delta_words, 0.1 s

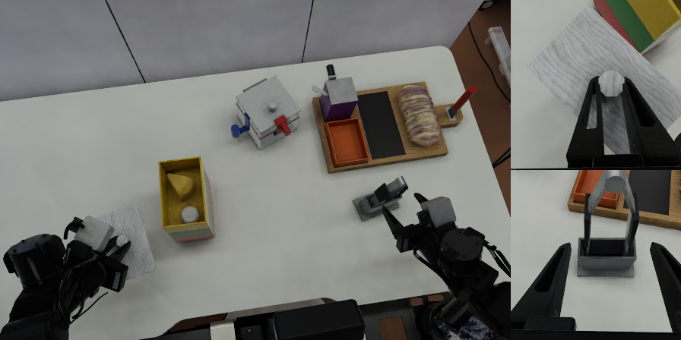R 286 790 201, -31 47 83, 94 1 35, 69. L -245 762 121, 28 73 62, 91 1 -42, 20. Camera 922, 0 95 33, 100 0 0

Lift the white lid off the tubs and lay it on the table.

R right 0 tipaway 0 open 1 L left 10 down 38 near 9 ccw 1 close 14
